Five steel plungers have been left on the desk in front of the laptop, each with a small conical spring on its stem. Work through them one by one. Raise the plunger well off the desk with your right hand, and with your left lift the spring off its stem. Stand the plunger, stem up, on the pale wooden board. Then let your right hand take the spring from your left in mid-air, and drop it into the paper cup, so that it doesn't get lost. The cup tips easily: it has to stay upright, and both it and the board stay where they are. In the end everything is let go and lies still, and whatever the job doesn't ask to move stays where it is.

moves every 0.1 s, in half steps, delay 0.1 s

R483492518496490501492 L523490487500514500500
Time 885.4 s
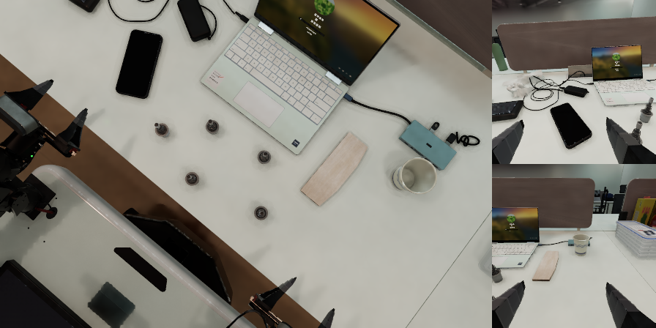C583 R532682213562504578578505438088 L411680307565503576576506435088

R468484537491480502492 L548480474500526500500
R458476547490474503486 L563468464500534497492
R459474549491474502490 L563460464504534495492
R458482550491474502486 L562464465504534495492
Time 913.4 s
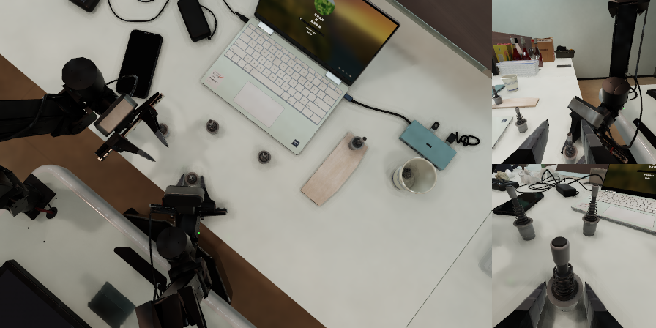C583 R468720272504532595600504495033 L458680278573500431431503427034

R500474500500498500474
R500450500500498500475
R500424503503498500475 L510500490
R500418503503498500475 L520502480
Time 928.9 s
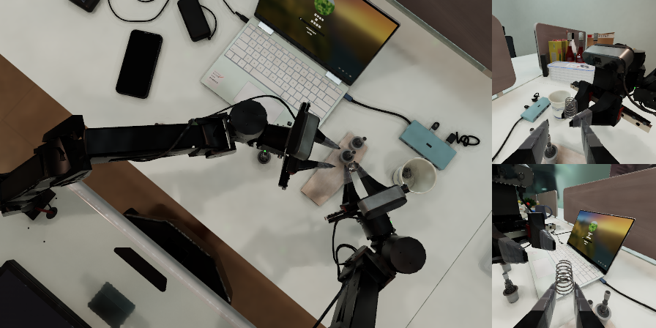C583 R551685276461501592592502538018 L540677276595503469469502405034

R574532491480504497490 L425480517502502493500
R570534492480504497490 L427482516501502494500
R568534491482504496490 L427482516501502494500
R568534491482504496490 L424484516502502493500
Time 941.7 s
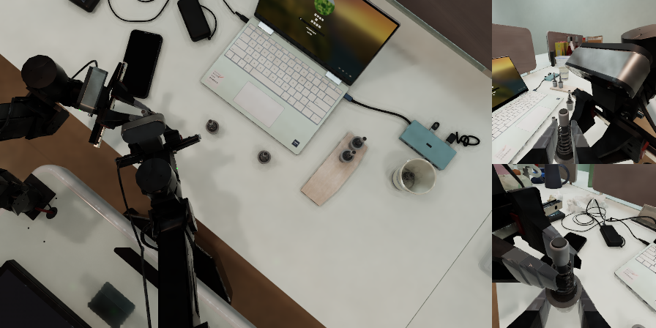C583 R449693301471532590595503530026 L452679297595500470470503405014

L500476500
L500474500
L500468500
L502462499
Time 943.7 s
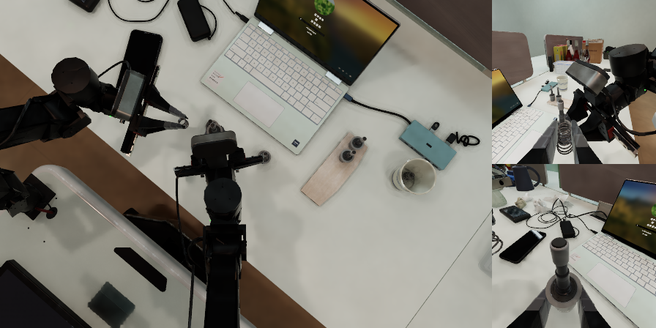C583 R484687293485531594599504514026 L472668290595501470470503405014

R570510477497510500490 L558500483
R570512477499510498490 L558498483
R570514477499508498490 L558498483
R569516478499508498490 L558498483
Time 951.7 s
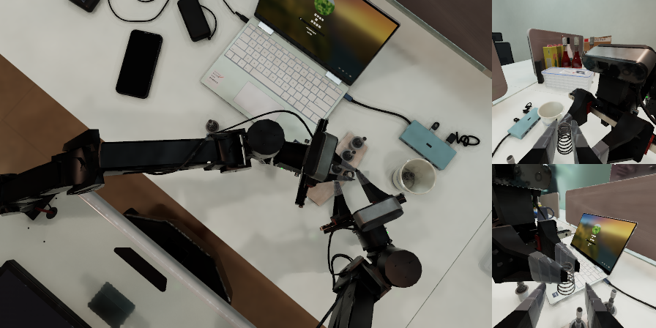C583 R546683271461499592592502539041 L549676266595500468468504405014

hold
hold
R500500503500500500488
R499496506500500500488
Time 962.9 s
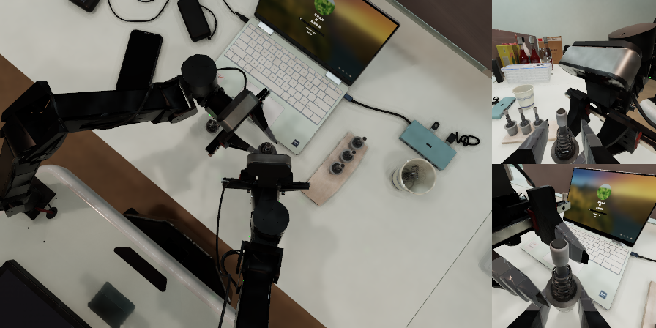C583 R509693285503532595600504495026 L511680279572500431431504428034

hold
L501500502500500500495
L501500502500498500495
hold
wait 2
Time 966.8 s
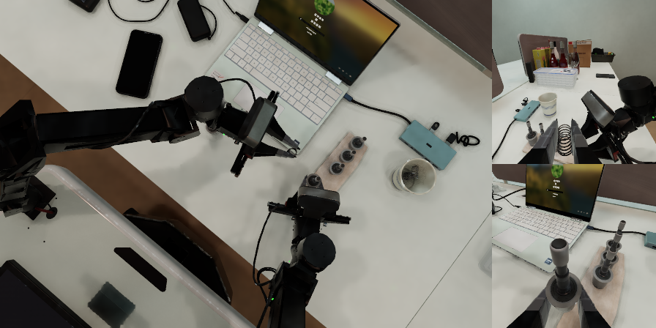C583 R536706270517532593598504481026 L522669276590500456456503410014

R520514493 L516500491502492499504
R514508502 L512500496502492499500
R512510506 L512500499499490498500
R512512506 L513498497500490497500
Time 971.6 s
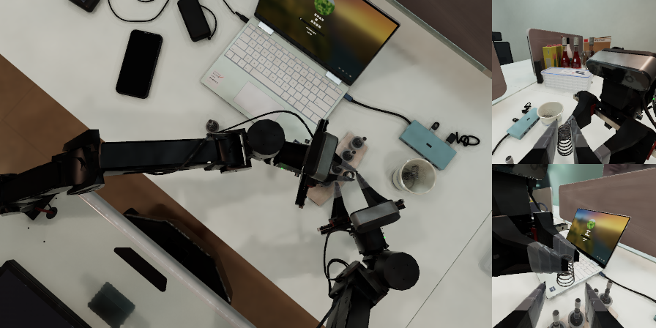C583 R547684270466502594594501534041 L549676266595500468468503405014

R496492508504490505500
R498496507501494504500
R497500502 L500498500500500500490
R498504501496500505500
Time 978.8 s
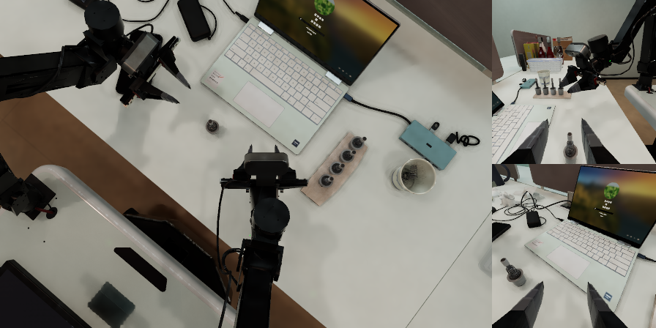C583 R506694286499532595600503500046 L468680307580500439440503420034

R430504511503506500500
R432510509
R439512509
R465506507
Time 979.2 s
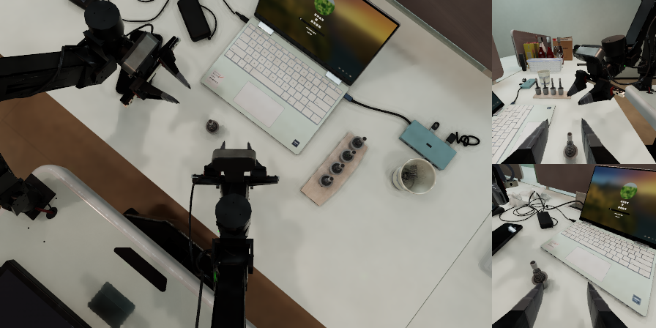C583 R492696288500532595600503499046 L468680307580500439440503420034

R473502508
R472500509501504502500
R468504507
R474504505
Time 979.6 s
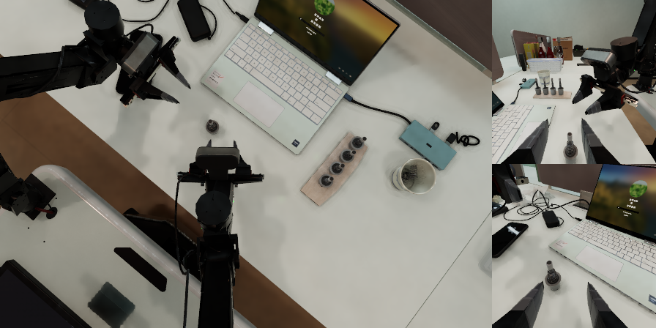C583 R485697289501532595600503498046 L468680307580500439440503420034

R482506503
R485502504
R485502504501504502500
R487500503
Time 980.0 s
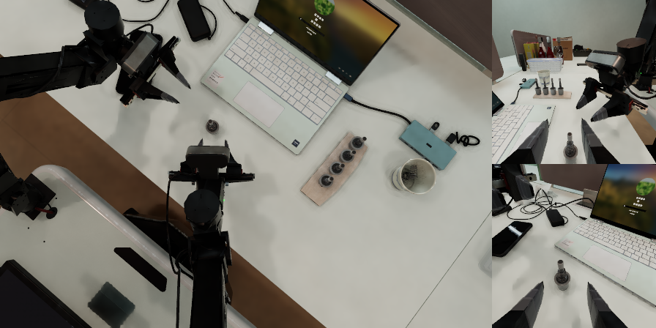C583 R482698289501533594600503498046 L468680307580500439440503420034

R487500503
R488500504
R494500505
R500496503
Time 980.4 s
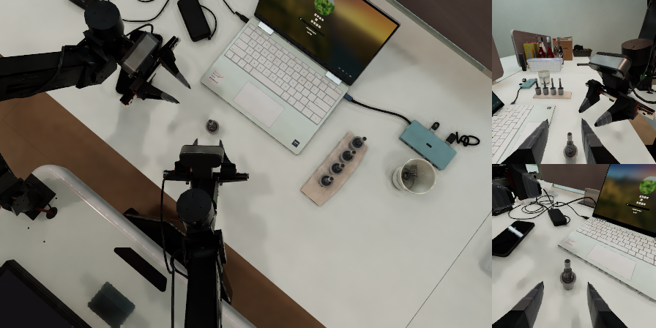C583 R479699289502533594600503497046 L468680307580500439440503420034

R501496502
R501496502
R501496502
R501496502
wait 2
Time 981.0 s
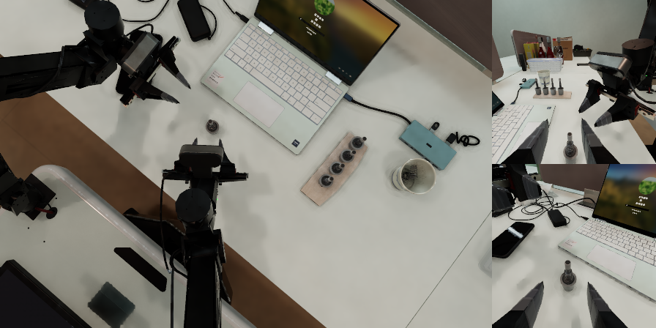C583 R479698290503532595600503496046 L468680307580500439440503420034

hold
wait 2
R501522514
R501546527
R503562533
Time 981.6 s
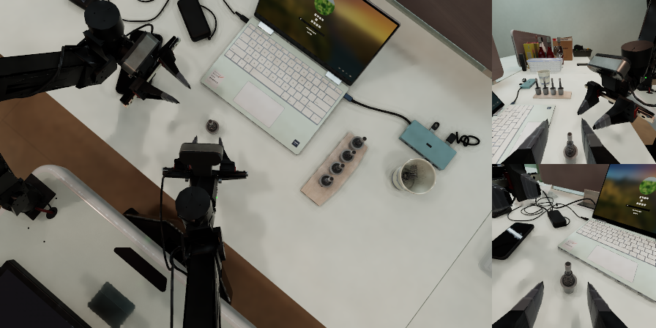C583 R479701291503532595600503496046 L468680307580500439440503420034

R502558536
R502550536
R498550534
R499542528
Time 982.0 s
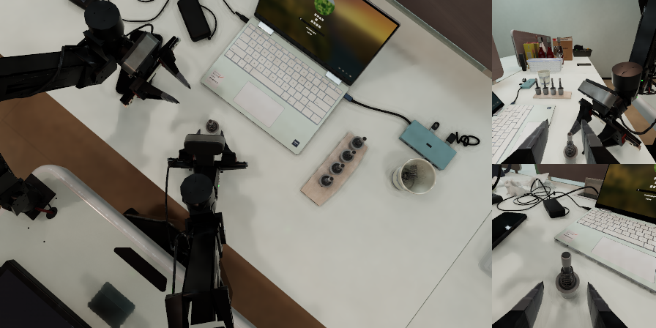C583 R479713298503533594600504495046 L468680307580500439440503420034

R500536523
R501522517
R500518513
R499508506502498499493
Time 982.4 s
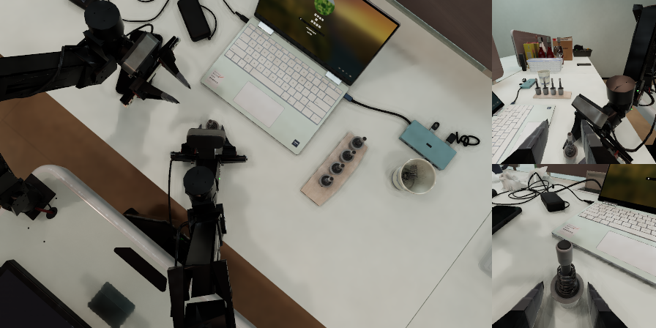C583 R479719302503532595600504495046 L468680307580500439440503420034

R500504503502498499493
R500500500502498499460
R500500500500498500460
R499474498500498500473
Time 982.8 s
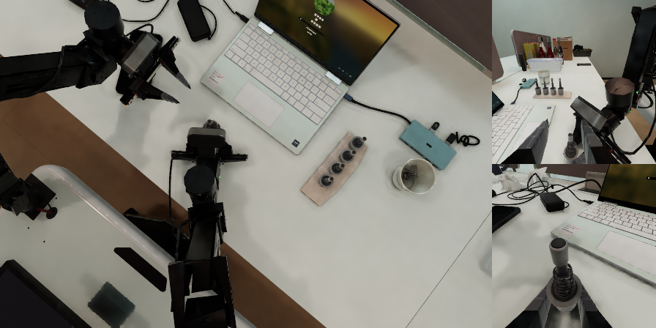C583 R479720303503531595600504495026 L468680307580500439440503420034

R500450497499498498475
R500422500502500499475 L511498491
R501406504504500499475 L522498483
R502412503 L530498480
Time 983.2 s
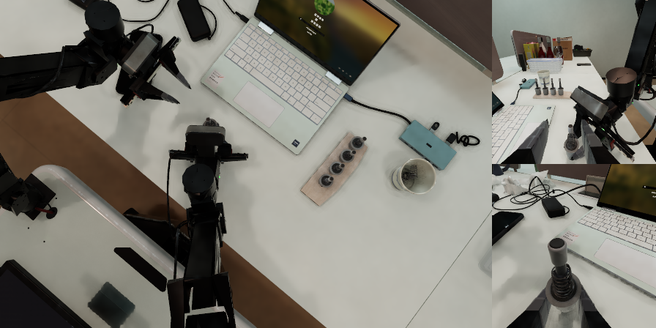C583 R479712302503533594600504496026 L469680306579500439439504421034

R504418502 L529500483
R503426500 L527504487
R503436500 L523506490
R502444503 L520504493
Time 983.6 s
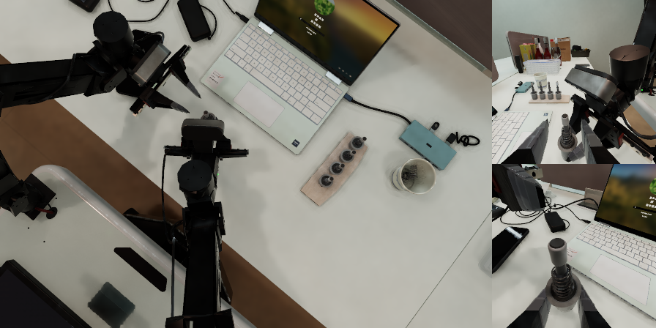C583 R479700302503533594600504496026 L474679301579500438438504422034

R502452503 L515504496
R501464502 L510504500
R501474502 L513504497
R502480503 L516502495
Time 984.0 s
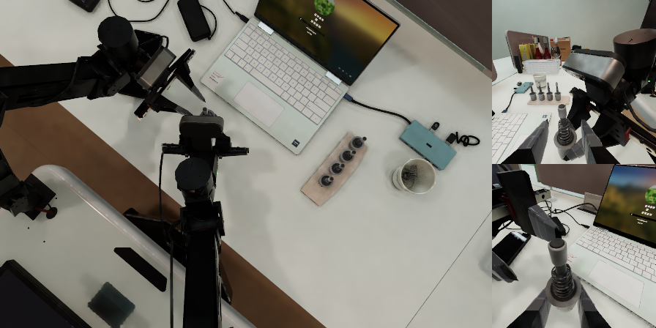C583 R479695302503534594600504496026 L476679300579500438438504421034

R502480503 L519502495
R501478504 L518502497
R501482504 L518504497
R501488502 L516502498
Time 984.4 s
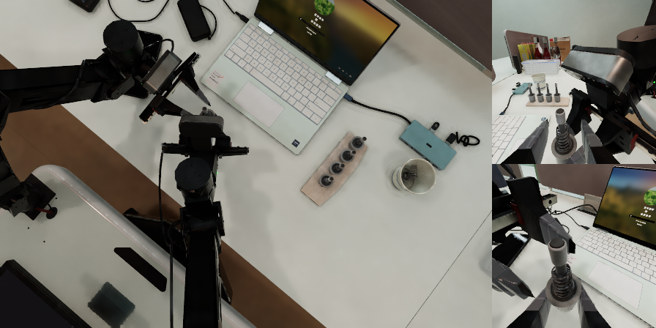C583 R479694302503533594600504495026 L479680298579500438438504422034

R500494500 L513502497
R500496500 L508502501
L505502504
L504502505
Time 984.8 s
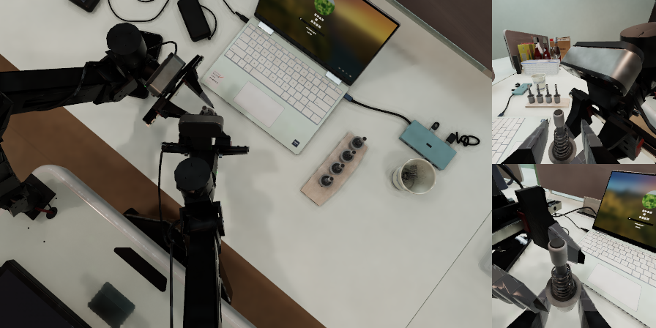C583 R479692303503532595600503495026 L480679297579500438438504421034

L504502505
L505504506
L504504505
L504502505
hold
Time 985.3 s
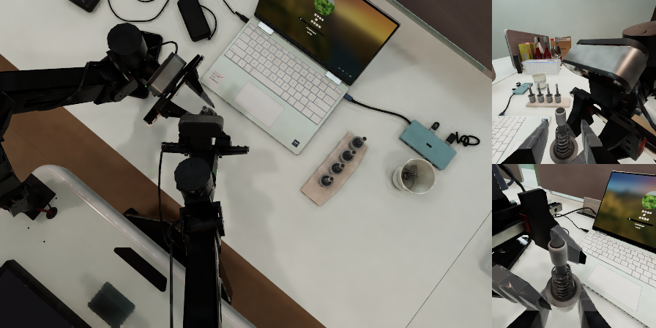C583 R479692303503532595600504495026 L480680297579500439439504421034

hold
hold
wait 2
L500500500500502500474
L500500500500502500474
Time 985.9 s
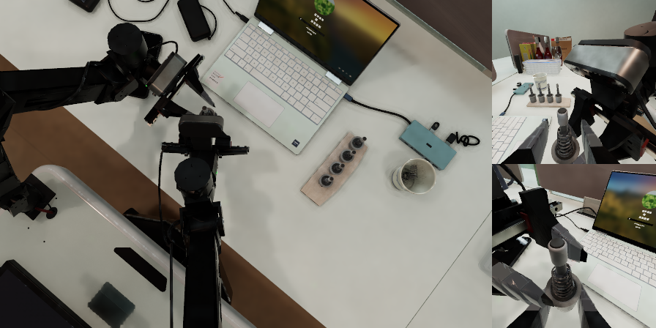C583 R479693302503532595600503495026 L481680297579500439439504421029

L499500498500502500485
L499500498500500500495
L499502498500500500495
L499500498500500500495
L499494498500500500504
L499488498
L499480498500500500490
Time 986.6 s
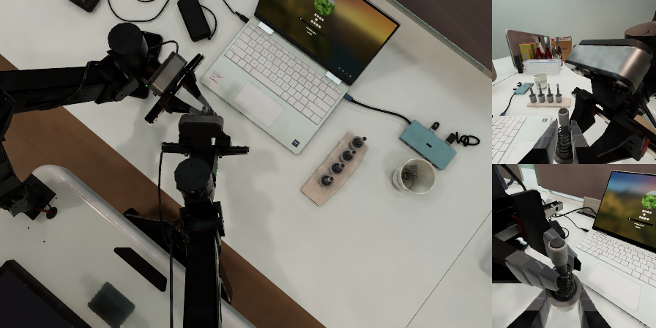C583 R479693302503532595600503495026 L481680297579500439439504421014

L500476500
L500472500500500500504
L500470500
L500462500
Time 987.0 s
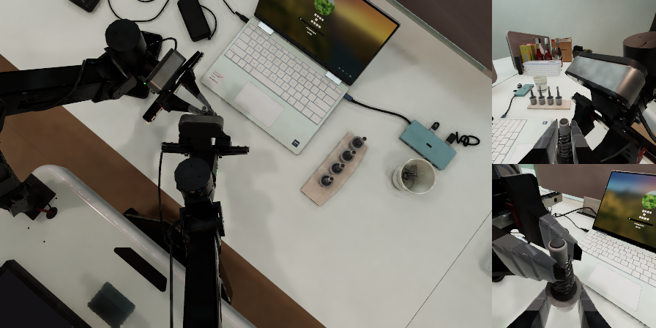C583 R479693302503532595600503495026 L481676297579500439439503421014

L500454500
L500448500
L499446498
L481464512
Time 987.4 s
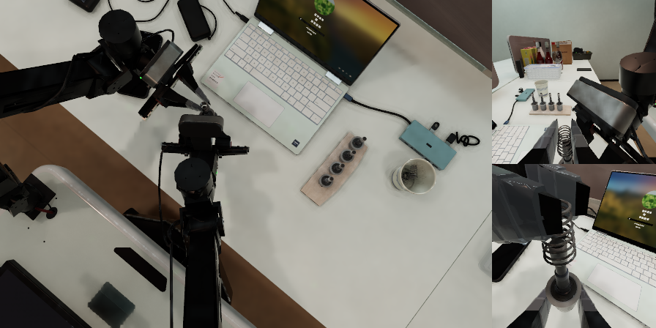C583 R479693302503532595600503495026 L481668298579500439439504421014

L467486526
R521506484 L488500517
R541512468 L516504495
R555516460 L540504477502498499500
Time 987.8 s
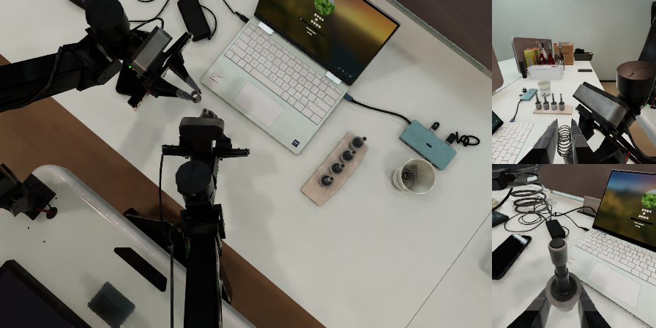C583 R481694300503532595600503496026 L478665301580500439440503420014

R557514459501504502490 L549504475502492499500
R552514460503504500490 L553502474502488499500
R550514460 L555502476500486497500
R550514460500502500490 L555502476499486498500
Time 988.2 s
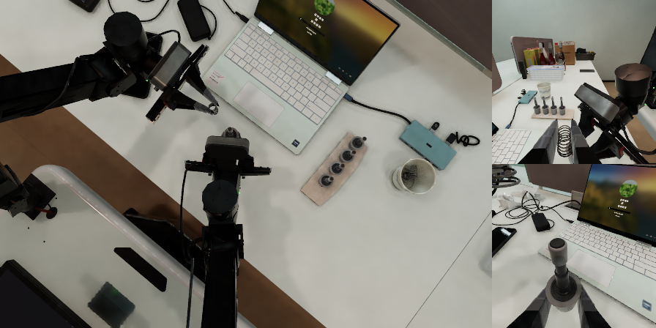C583 R491696293507532594600503492026 L485666296581500441441503419014

R552514460500504500490 L553500477500488500500
R554514459 L553500477502488499500
R553518457501502502490 L553502477502488499500
R551516458501504502490 L553504477500486500500
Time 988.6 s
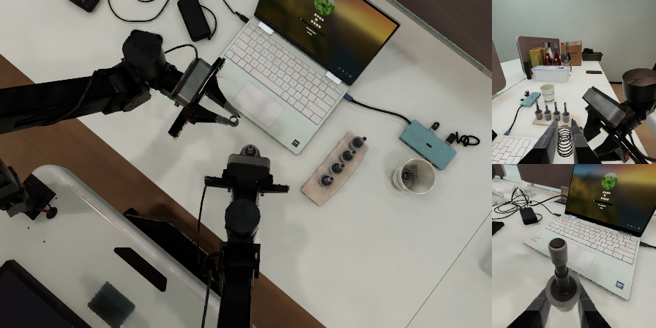C583 R503700284510533594599503489026 L496667290585500447447503415014

R550516460 L555500476500486497500
R551516458502502499490 L555500476499488498500
R553516457502502499490 L555502476500488497500
R551516458500502500490 L553500477502488499500
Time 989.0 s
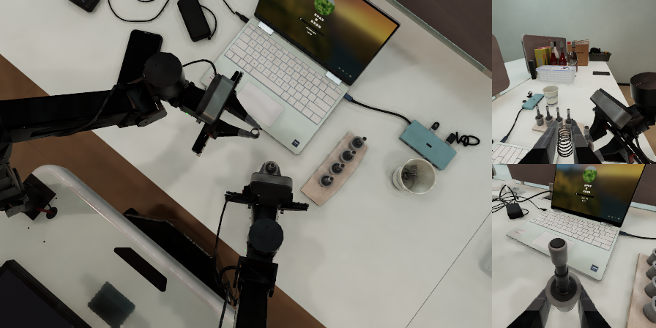C583 R514703275513532594599504485026 L506669285588500453453503412014

R550516460500502500490 L553500477500486500500
R550518460500502500490 L552500475499488498500
R550520460500502500490 L552502475499488498500
R529514475 L533500487500492500500
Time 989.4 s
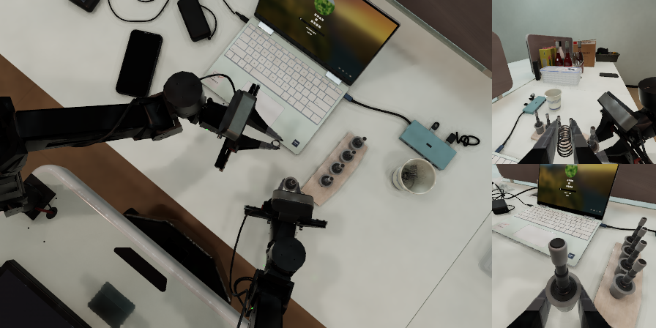C583 R523705268517532593598503481026 L514669280591500458458504409014

R524518482 L528496491502492499500
R525520483498498501490 L530498490502492499500
R531522478 L533502487500490500500
R519516485 L522500486
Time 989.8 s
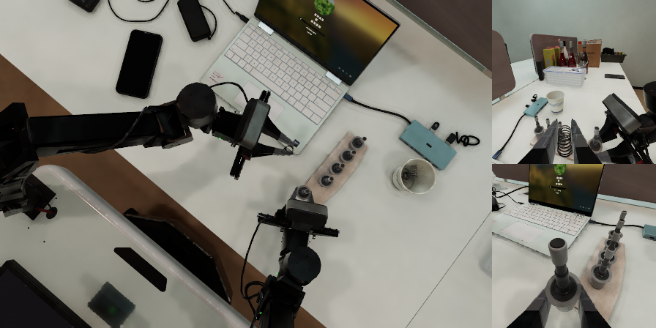C583 R531707263519531593598503479026 L521670277593500463463503407014

R512516496 L517498492
R512518503 L516496495499496498500
R514516505 L518498494499494498500
R512512503500500503490 L517498492
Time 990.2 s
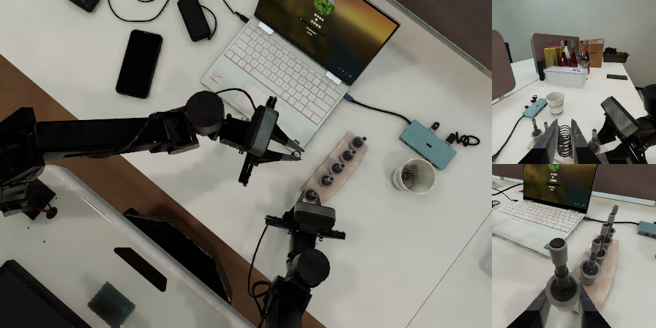C583 R535709262519532593598503479026 L524670275594500465465503406014

R510514503 L514496492
R510514503 L514496495502496499500
R511514501 L514498495
R507512502 L512498496
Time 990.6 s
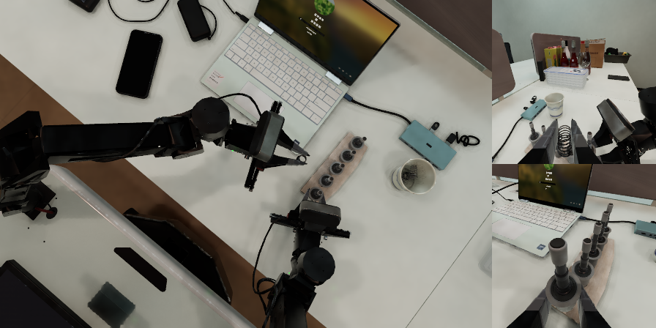C583 R538710263520532593597503478026 L527670273594500466466503406014

R500510500 L508498497
R497508500 L504496499
R497508500 L503496500
R497508500 L503496500
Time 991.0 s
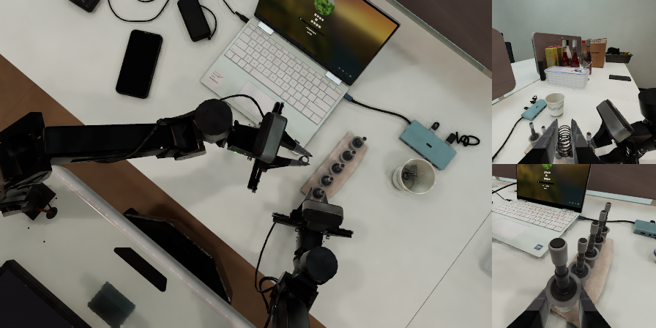C583 R539711263520531593597504478026 L528671273594500467467503406014

R496508498
R496506498
R499504498
hold
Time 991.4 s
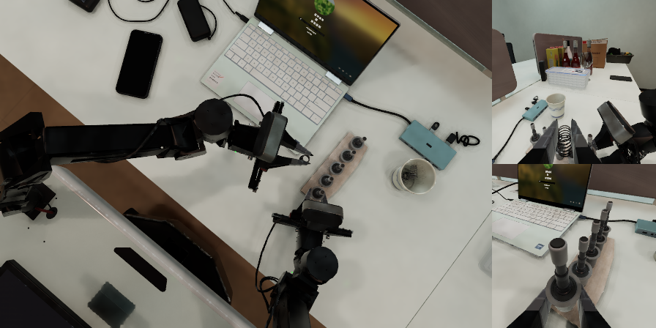C583 R539711263519532593598504479026 L528670273595500468468504405014

hold
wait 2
R501512502
R502522503
R502526503
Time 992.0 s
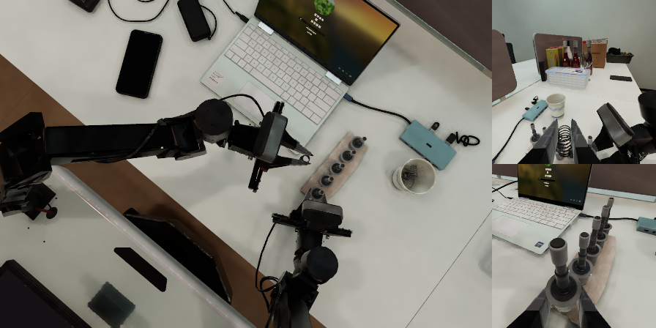C583 R539714263519533593598505479026 L528670273595500468468504405014

R504518505
R504512505
R504508505
R502502503 L512502496
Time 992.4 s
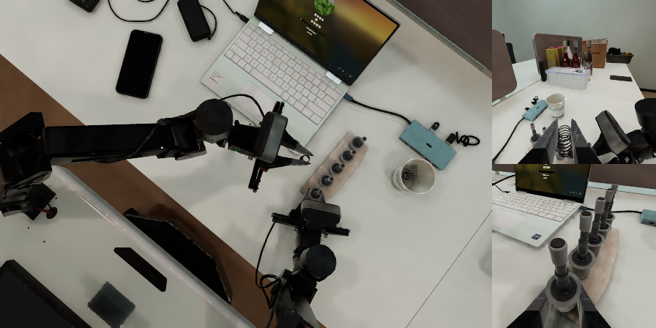C583 R539718264519532593598505479026 L528670273595500468468504405014

L522502493
R502502499499500498517 L529506488
R502502499499500498517 L531508488
R497480487500500500515 L533508490
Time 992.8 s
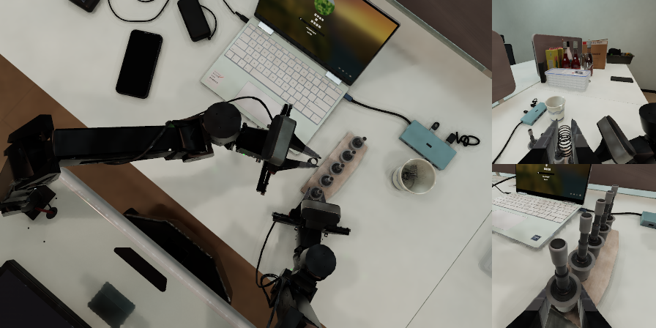C583 R539717264519531593598504479033 L532670272595499467467504406014

R494460472 L531510491
R498440468 L528508491
R503438470 L526508491
R503454478494500502500 L520506493
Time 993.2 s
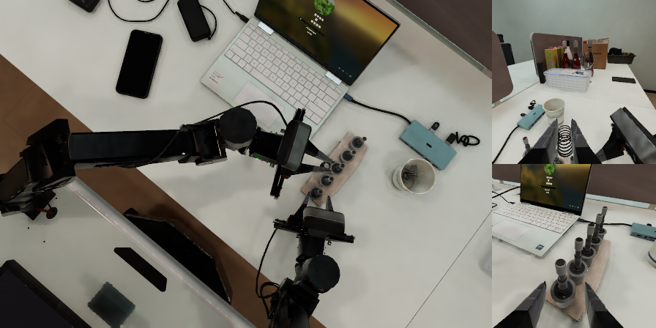C583 R539707260519529594598503479041 L538671270595500467467504406014

R507464487501486504500 L522508493498498501500
R514466495508472504500 L528510494
R519460505515464503500 L531512491
R517462515515460503500 L530514490
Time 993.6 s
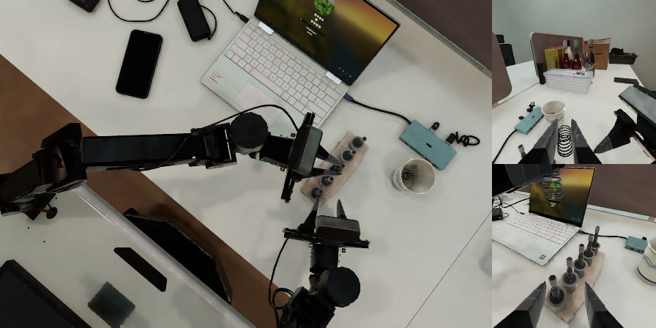C583 R543697259510524596599504489041 L543673268595499468468504405014

R517468519515460503500 L530514490
R517468522515460503500 L530514490
R511470524515462503500 L518510494
R505472524515468503500 L506506498
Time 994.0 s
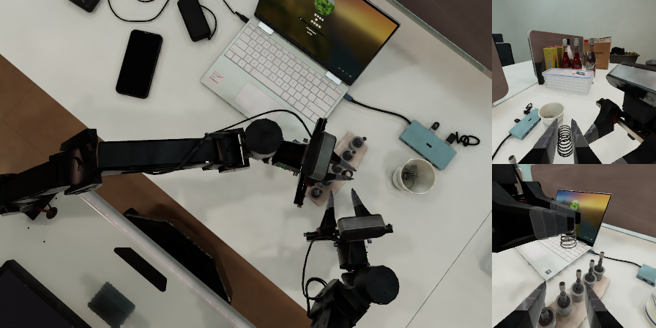C583 R547690263486513598599504514041 L549675266595500468468504405014

R500478520511474504500
R499488511505486504500
R496492511504488505500
R495494514504488505500
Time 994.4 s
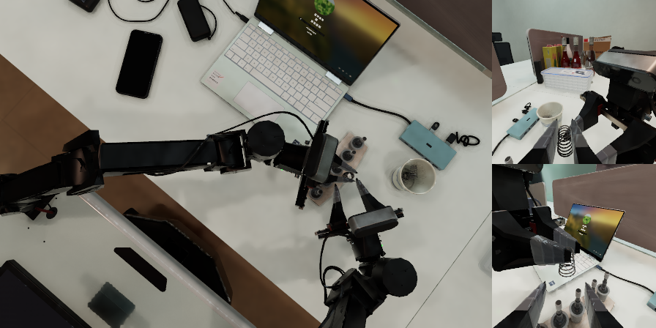C583 R547686267472505596596502528041 L549676266595500468468504405014

R494494515504488505500
R495494514504490505500
R494494515504490505500
R495494514504490505500
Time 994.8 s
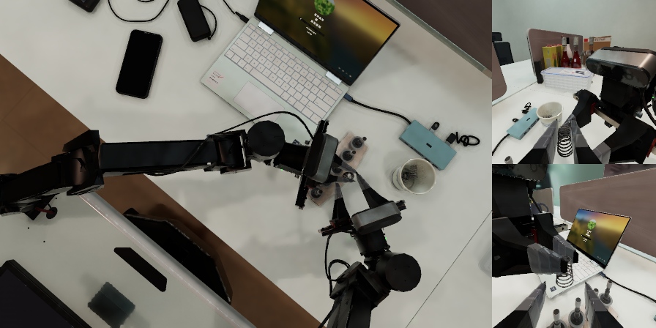C583 R547684269466502594594502534041 L549676266595500468468504405014

R496494511502490503500
R496498505501494504500
R497502502
R500504503
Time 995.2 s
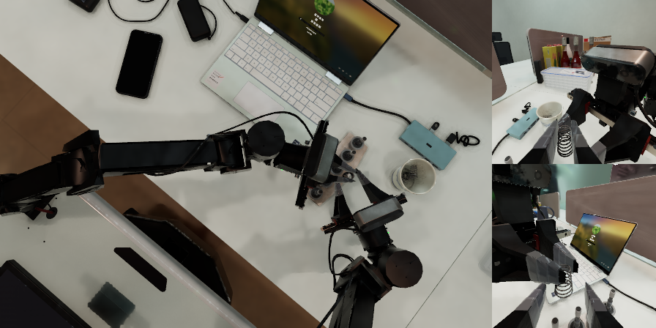C583 R546683271460499592592501540041 L549676266595500468468504405014

R500504503
R500504503
hold
hold
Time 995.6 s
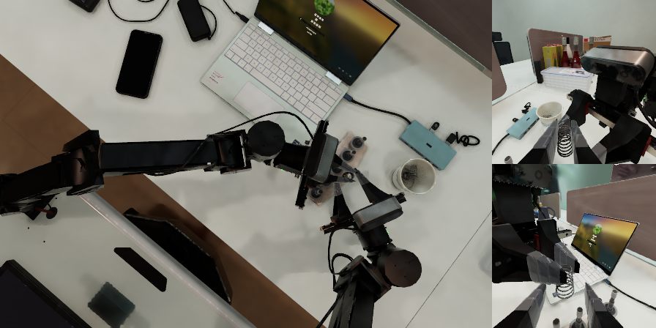C583 R546683271460499592592502540041 L549676266595500468468504405014

hold
hold
hold
hold
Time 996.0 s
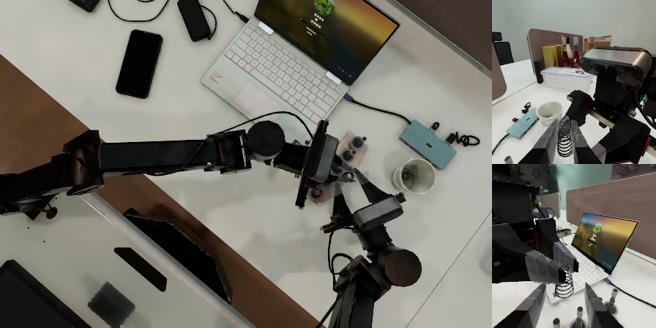C583 R546683271460499592592503540041 L549676266595500468468504405014

R500500500500502500469
R500500500500500500469
R500500500500500500480
R502498499500500500493
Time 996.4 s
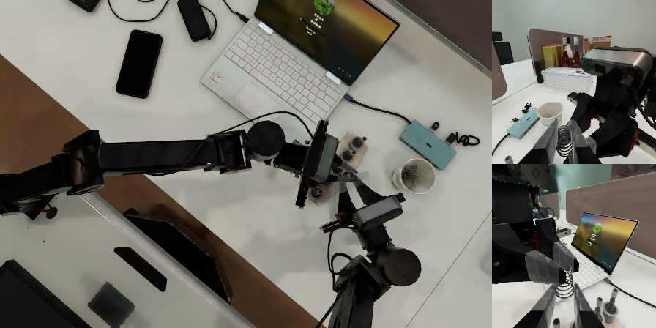C583 R546683271460499592592503540018 L550676266595500468468504405014

R502498499500500500493
R500500500500500500493
L497498500500500500522
L497498500500500500522
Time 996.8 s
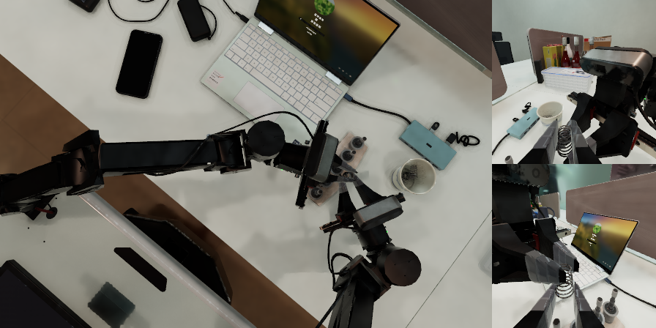C583 R546683271460499592592503540018 L550676266595500468468504405014

R514514492 L478494507500500500514
R527528487 L457486513
R549530488495500496490 L443478521
R561522494490500493490 L437474526
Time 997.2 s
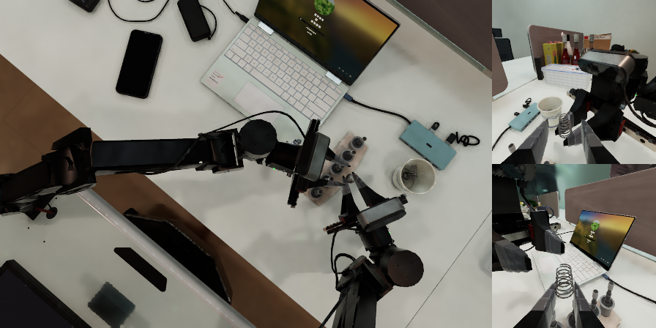C583 R550687270461500592592504539018 L544676267595502469468503405034

R567518499486498491490 L433480524
R567526499482498493490 L433484521
R564528499482498493490 L433484521
R564528499484496495490 L434486523
